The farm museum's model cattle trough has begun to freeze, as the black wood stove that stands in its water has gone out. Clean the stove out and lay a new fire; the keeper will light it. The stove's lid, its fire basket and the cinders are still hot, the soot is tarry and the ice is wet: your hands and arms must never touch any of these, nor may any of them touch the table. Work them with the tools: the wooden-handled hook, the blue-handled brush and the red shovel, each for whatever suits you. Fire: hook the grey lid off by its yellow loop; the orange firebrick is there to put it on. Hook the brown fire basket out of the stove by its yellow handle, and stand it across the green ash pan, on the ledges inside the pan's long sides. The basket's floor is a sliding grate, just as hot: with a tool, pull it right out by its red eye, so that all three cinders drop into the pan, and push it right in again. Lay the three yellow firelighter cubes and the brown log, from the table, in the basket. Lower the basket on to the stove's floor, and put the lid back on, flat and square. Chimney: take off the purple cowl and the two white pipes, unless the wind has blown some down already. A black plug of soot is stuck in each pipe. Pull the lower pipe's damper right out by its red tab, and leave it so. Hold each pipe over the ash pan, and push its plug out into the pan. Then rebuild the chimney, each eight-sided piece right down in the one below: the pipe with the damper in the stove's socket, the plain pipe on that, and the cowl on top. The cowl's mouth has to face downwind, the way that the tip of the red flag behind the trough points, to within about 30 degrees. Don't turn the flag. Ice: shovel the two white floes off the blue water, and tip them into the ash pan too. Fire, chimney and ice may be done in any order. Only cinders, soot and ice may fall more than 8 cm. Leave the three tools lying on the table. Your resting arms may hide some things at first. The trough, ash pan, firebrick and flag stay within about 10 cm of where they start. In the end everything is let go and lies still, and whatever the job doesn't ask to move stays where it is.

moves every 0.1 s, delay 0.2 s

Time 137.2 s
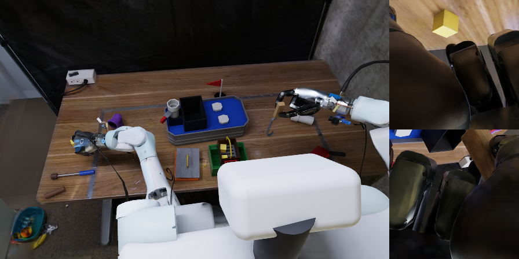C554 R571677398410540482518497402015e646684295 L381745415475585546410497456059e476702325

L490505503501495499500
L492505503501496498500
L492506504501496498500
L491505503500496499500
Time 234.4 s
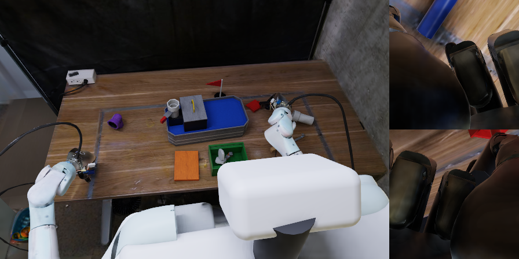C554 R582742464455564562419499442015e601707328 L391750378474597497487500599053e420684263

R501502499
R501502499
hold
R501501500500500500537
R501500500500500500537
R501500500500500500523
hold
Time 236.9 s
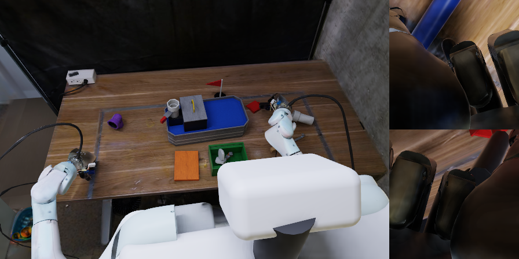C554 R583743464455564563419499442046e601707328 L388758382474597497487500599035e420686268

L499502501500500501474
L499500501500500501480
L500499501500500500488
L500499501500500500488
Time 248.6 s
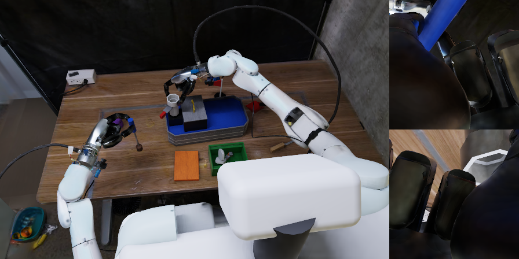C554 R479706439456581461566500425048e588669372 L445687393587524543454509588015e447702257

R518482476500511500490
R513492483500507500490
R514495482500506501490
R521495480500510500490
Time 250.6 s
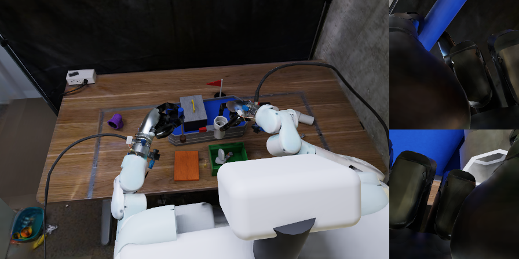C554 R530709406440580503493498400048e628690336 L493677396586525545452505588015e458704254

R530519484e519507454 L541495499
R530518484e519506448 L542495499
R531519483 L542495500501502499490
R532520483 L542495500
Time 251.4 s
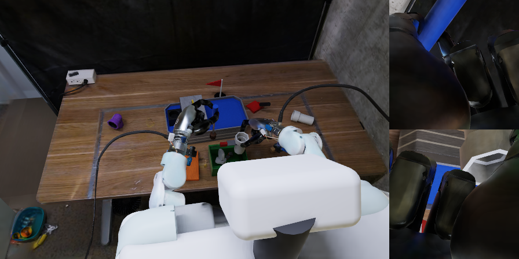C554 R547719397441581504489497401048e640689311 L521674397585525546452503588015e463708261

L539499500
L533500500
L527500500
L516501499
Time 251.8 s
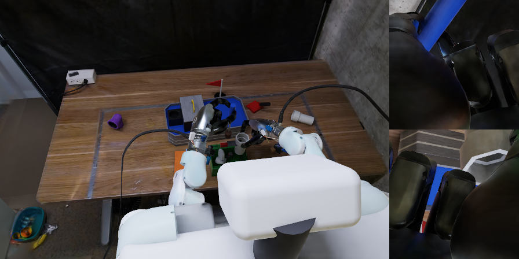C554 R547719397441581504489497401048e640689311 L534674398586525545453503588015e468710266

L513501499
L512501501
L513501501
L511501501
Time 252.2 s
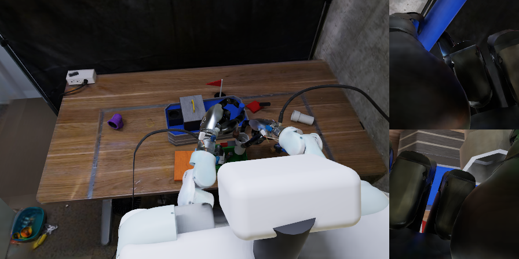C554 R547719397441581504489497401048e640689311 L540674398586525545453504588015e471711269

L509501500
Re498503495 L509501500
Re498503495 L509501501
L509501501
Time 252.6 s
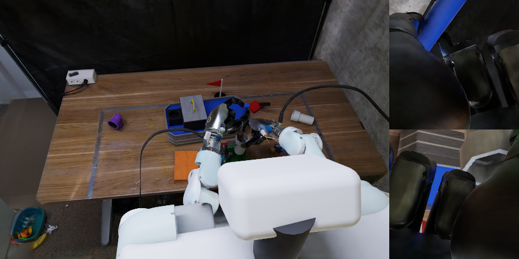C554 R547719397441581504490498401048e640690311 L544674398586524545453504588015e473711270

L505501500
L502501500
hold
hold
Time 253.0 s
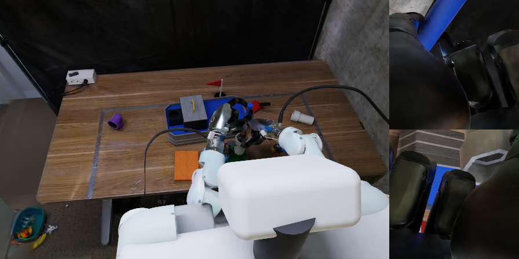C554 R547719397441581504490497401048e640690310 L546674398586524544454504588015e474711271

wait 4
L501504499501500501490
L501507499502499501490
L501507499
L501508499
L500507499
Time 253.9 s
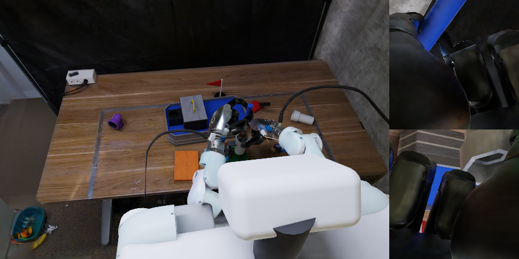C554 R547719397441581504490497401048e639690310 L546675398586524546453502588015e474711270

L500509499
L500508500
L500509500
L499509500
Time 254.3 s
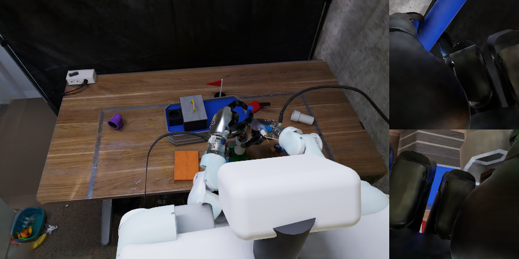C554 R547719397441581504490497401048e639690310 L546678398586524546453502588015e473711268

L499509499
L499509500
L499508500
L499508500
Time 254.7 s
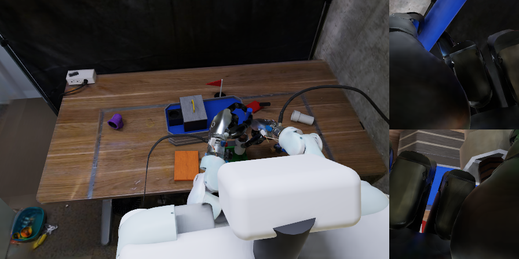C554 R547719397441581504490497401048e639690310 L546681398586524545453502588015e472711267

L499508499
L500509499
L500510500
L500508500
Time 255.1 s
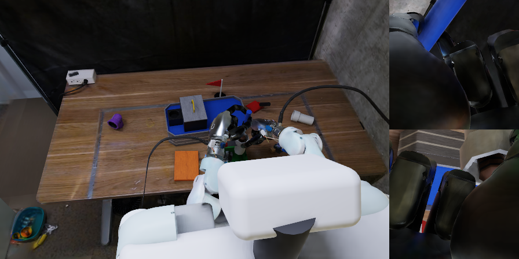C554 R547719397441581504490497401048e639690310 L546683398586524546453502588015e471710266

L499505500
L499502500
hold
hold
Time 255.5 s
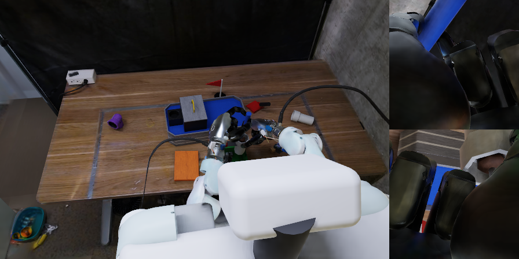C554 R547719397441581504490497401048e639690310 L546685398586524546453502588015e471710265

hold
L500508499
L500514499
L500519499
L499519500
L499517500
L499516500
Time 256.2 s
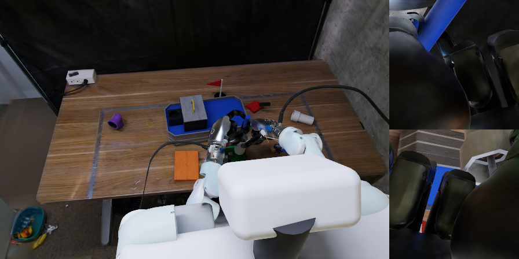C554 R547719397441581504490497401048e639690310 L546692398586524546453502588015e469710264

L500516500
L500516500
L500509500
L500505500
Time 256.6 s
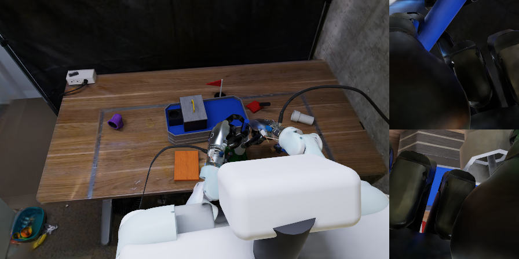C554 R547719397441581504490497401048e639690310 L546696398586524546453502588015e469709264

L500492500
L500483500
L500471500
L501465500
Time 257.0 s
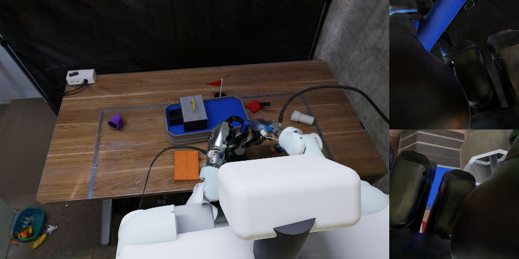C554 R547719397441581504490497401048e639690310 L546696398585526545453502588015e469710264

L501460499
L501458499
L501456499
L501456499
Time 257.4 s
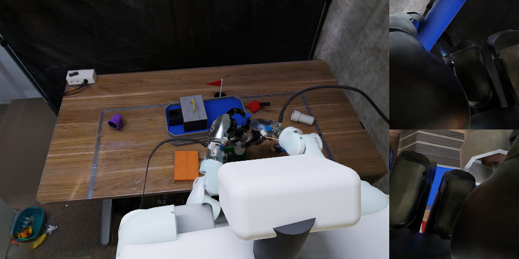C554 R547719397441581504490497401048e639690310 L546681398585526546452502588015e472711267

L502471499e503503515
L502486499e498501508
L501497500
L501498500
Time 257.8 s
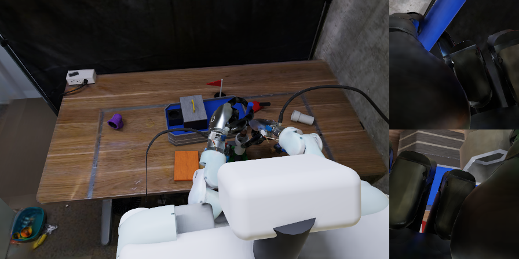C554 R547719397441581504490497401048e639690310 L546672398585525546453502588015e474711271

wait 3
L486498499
L471498498
L460499499
L459501499
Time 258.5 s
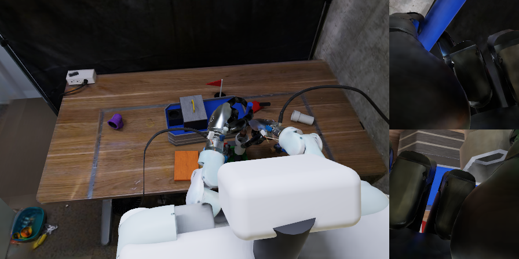C554 R547719397441581504490497401048e639690310 L540672397586524544454502589015e470711269

L459502500
L459503500
L459503500
L459504500
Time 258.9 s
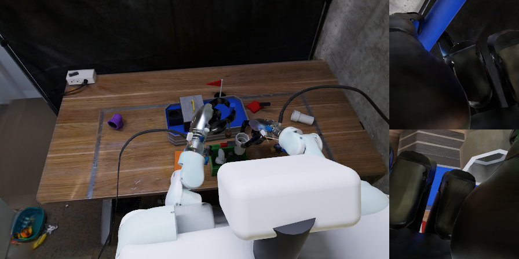C554 R547719397441581504490497401048e639690310 L527672396586524544454502589015e463709264

L459505500
L459506500
R489492505501497500490 L460508500
R478484509502494500490 L459509500
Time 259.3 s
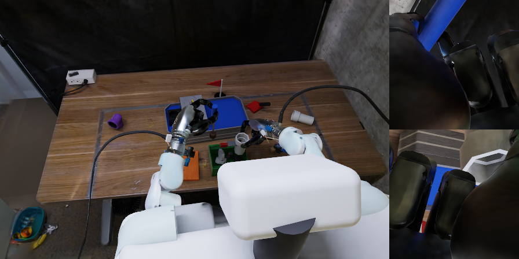C554 R547719397441581504490497401048e639690312 L513673396587523544454502589015e458706258

R472480513503493500490 L459510500
R471479514503493500490 L459510500
R471480515503493500490 L460510500
R470481515503492500490 L460509500
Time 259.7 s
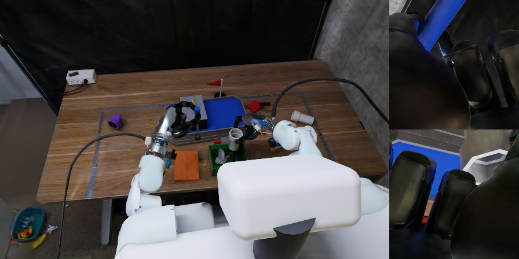C554 R536713401441581500499500400048e634691323 L497676395586524544454502589015e455703253

R470482515503492500490 L460509500
R470483515503492500490 L460510500e489494496
R470484514503492500490 L460510500e488494497
R470485514503491501490 L461511500
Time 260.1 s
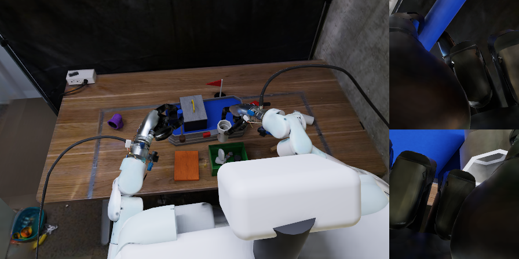C554 R525706407441581497510504401048e627692334 L482679395586523545453502588015e452701250

R469486514502491501490 L462510499
R470487516502492500490 L462510499
R469487515503491500490 L462509499
R469487515503491500490 L461509500
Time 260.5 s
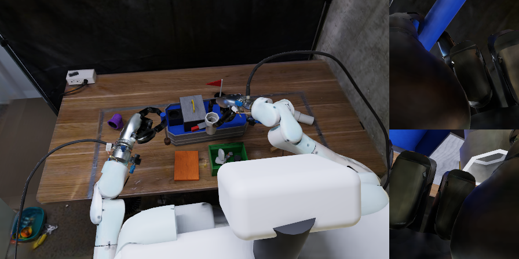C554 R514702412441581493521506402048e621691342 L470682394586524545453502588015e448699250

R470489516503491500490 L461508500
R470489516503490500490 L462508499
R470491517503490499490 L462508499
R470492518504491499490 L462508499
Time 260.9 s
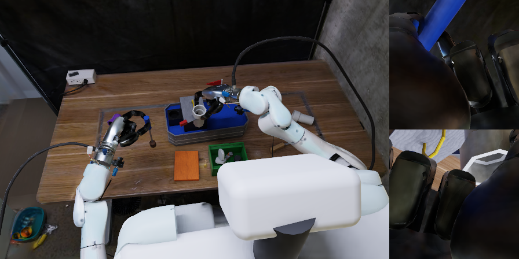C554 R501698418443581487535510407048e613688352 L454686393586524545453502588015e445698252

R469494518504491499490 L476504500
R469496518503490499490 L491501501
R471499519503489499490
R472502521504490499490
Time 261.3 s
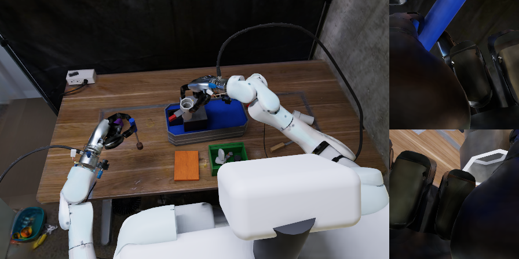C554 R490697424446583484547514413048e606684359 L446687393586524546452502588015e442698253

R484502513502494499490
R488506510502495498490
R487510512503493498490
R487511513502493498490
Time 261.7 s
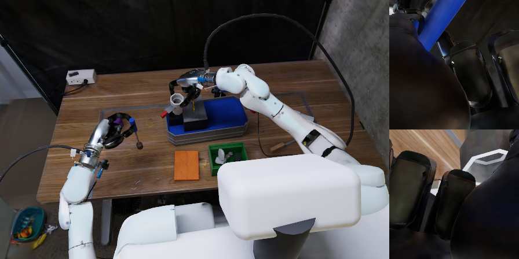C554 R482698431449584482557518420048e599679365 L446687393586524546453502588015e442698253

R493506508501497499490
R497506505501497500490
R499509504501496499490
R500511505501497499490
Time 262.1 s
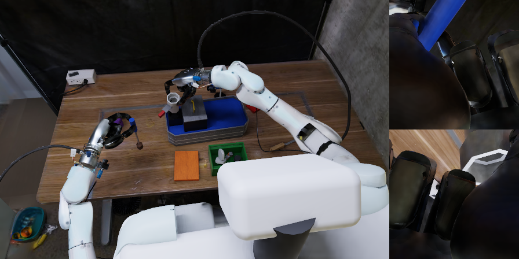C554 R479701434451585481562519424048e597677367 L446687393586524546453502588015e442698253

R499508504501497499490
R499508503
R499507503501498499490
R499507502501497499490
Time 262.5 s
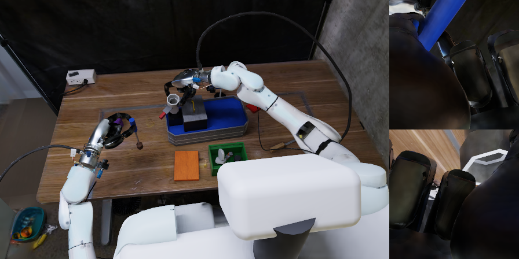C554 R479705436453586481565519427048e596676368 L446687393586524545453502588015e442698253

R500507502
R500503502
hold
hold
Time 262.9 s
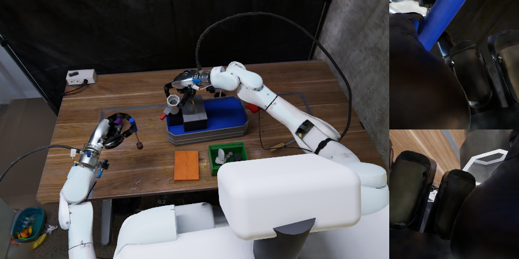C554 R479707437454586480567519428048e596675368 L446687393586524545453502588015e442698253

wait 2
R499506499500498500490
R499511499499497501490
R500514500
R500514501
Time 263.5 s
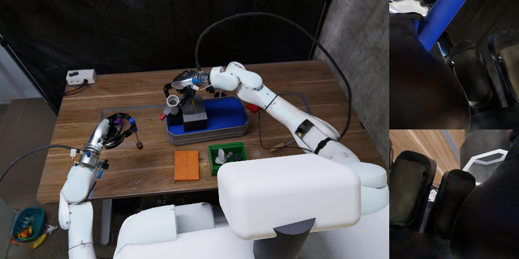C554 R478709437454586479568519430048e595675368 L446687393586524545453502588015e442698253

R501509494
R502505489
R501503495495500499490
R500503504490500498490
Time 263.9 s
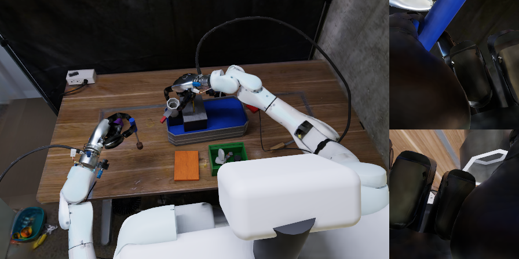C554 R478711435454586478568519429048e594675369 L446687393586524546453502588015e442698253

R499503508488500497490
R499503509488500497490
R499504509488500497490
R498504509488500497490
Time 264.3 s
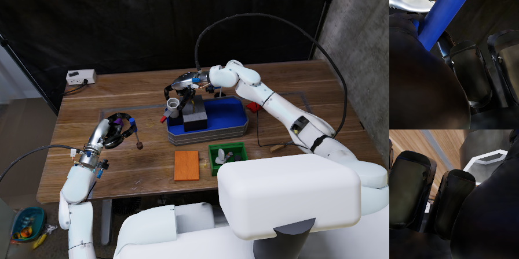C554 R478712438455582464568505427048e588670372 L446687393586524546453502588015e442698253

R499503505493500498490
R500504502
R500506501
R500507501
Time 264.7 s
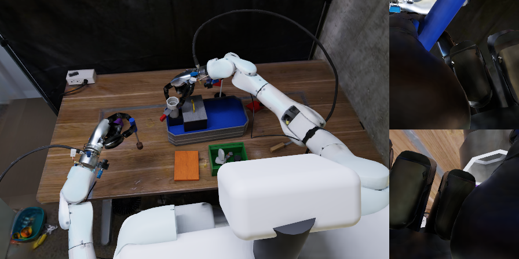C554 R478713440457580458568498427048e582666374 L446687393586524546453502588015e442698253

R500507501
R500507501
R501507501
R501504501
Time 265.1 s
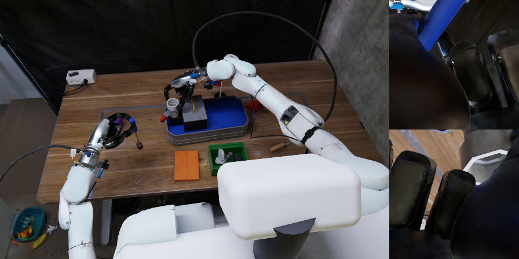C554 R478715440457580457569498427048e581666374 L446687393586524546453502588015e442698253

hold
hold
hold
R500501500500500500531
R500500500500500500531
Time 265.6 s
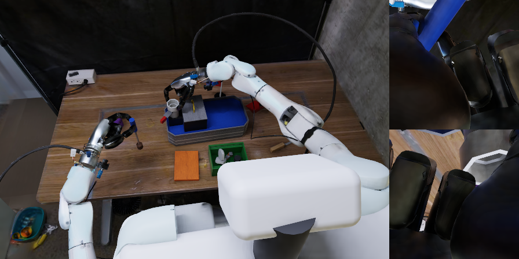C554 R478716440457580457569498427048e581666374 L446687393586524546453502588015e442698253

R500500500500500500522
hold
hold
hold
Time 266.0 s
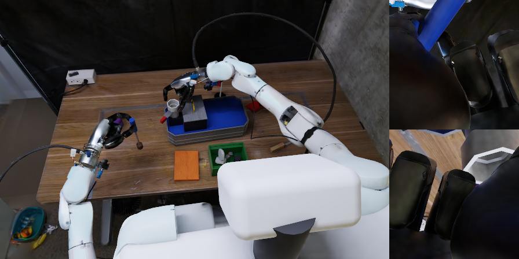C554 R478716440457580457569498427072e581665374 L446687393586524546453502588015e442698253

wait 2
R504488503
R508476507
R518472513501502498500
R528476514502505495500
R520486509502504496500
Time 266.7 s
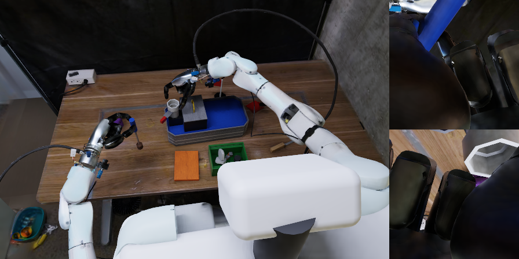C554 R481710442459580457568496427072e583664375 L446687393586524546453502588015e442698253

R521492507502504496500
R529495507501505493500
R537495510502507492507
R537495509503507492507
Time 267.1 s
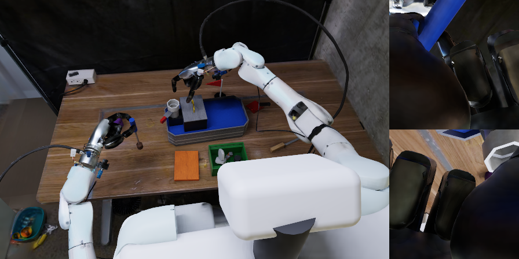C554 R491706446463584462563493422072e589663375 L446687393586524546453502588015e442698253

R537498507502506492500
R537500507502506492500
R537501508502507492500
R537502507502507492500
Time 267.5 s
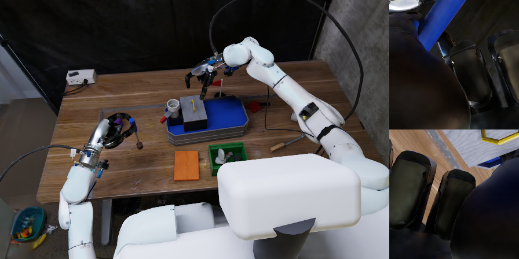C554 R507705449470590469553488416078e598664374 L446687393586524546453502588015e442698253

R537503506502507492500
R537503505502507492500e521493497
R536504505502507491500e520491498
R537505505502508489500
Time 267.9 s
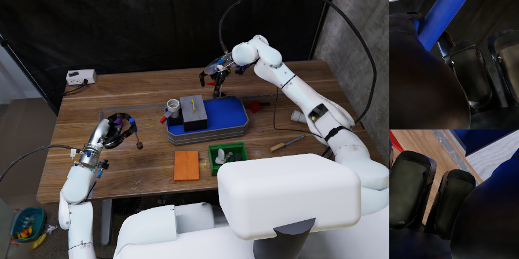C554 R519706452477593473544485411078e604663373 L446687393586524546453502588015e442698253

R537506505503508490500
R535506504502507491500
R536509503502506491500
R536509503502506492500e517491497
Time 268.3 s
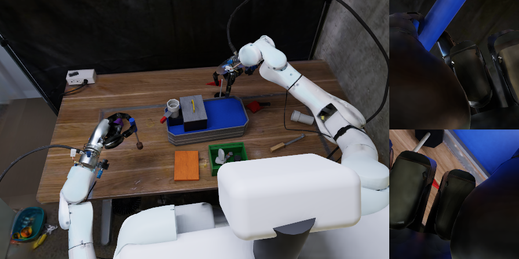C554 R534708454487597478531483407078e610661372 L446687393586524546453502588015e442698253

R537510503501506492500e517489497
R538509504502507491500
R537509504502507491500
R535511502501506491500
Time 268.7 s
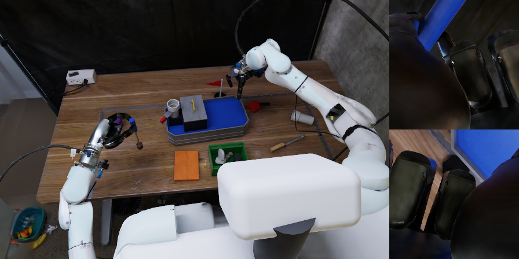C554 R548712456497598482520483404078e615659371 L446687393586524546453502588015e442698253

R535512502501507491500
R535512502502507492500e511492497
R535513501502506492500e512491497
R537513502502506491500
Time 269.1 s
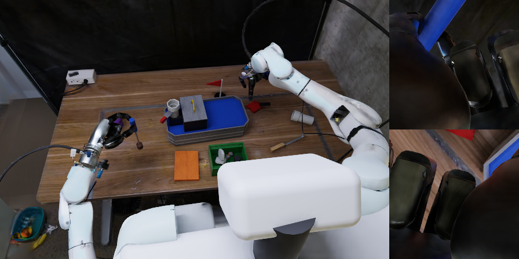C554 R564717457508598485508484402078e619658369 L446687393586524546453502588015e442698253

R535513502502507491500
R534515500501507492500
R535517500501507492500
R536518499501507491500e504497499
